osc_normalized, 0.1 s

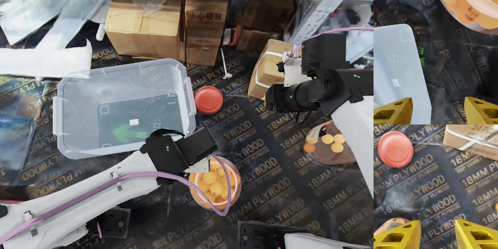R 375 -226 331, 31 4 -95, 13 -99 0, 30. L 192 46 254, 11 5 -99, -99 -13 -11, 48. Camera 142 0 844, 26 3 -96, 10 -100 0

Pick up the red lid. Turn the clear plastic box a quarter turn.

[0.027, 0.023, -0.045, 0.000, 0.006, 0.006, 0.36, 0.014, 0.053, 0.008, -0.002, 0.004, 0.004, -0.01]
